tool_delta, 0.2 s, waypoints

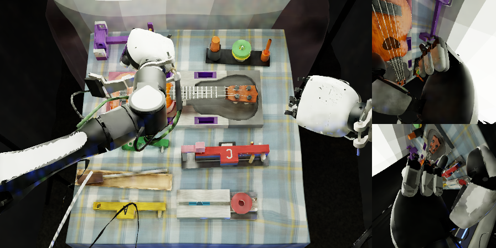R 240 717 281, 0 100 0, 86 0 -51, 42, tips 41 108 71, 45 45 84, 26 79 3, 39 82 -12, 57 74 -22. L -105 777 386, 3 100 1, 0 -1 100, 82, tips 18 -127 83, 20 -22 91, 19 -76 14, 35 -76 4, 52 -75 -7. Camera 869, -3 94 34, 100 3 0

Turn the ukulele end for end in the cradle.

R501501500500500498505t500499500i500502500 L501489523501502501509t500499500
